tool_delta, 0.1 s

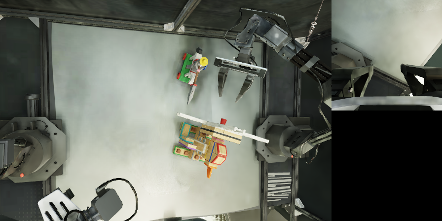R 338 536 24, -17 29 -94, -72 62 31, 44. L -108 513 -253, 1 100 -5, 51 -5 -86, 50. Camera 711, 24 97 -4, 97 -24 0

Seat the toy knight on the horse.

R525509451475447476501 L500500500500500500501
